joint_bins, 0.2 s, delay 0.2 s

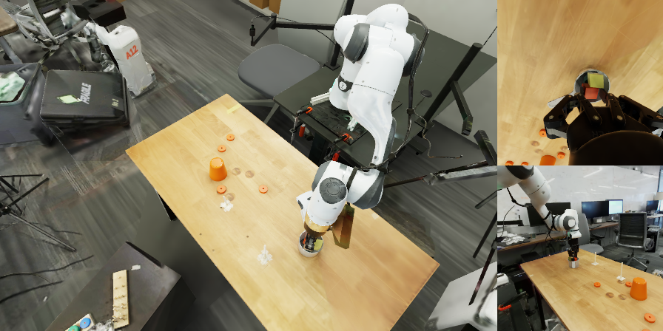R joints 41 55 -11 -82 13 136 83, 609 373 67, 0 0 -100, 85 52 0, 44. Camera 1015 536 1042, -37 -45 -81, -78 62 0

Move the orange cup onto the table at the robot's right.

125 116 126 117 128 127 118 127
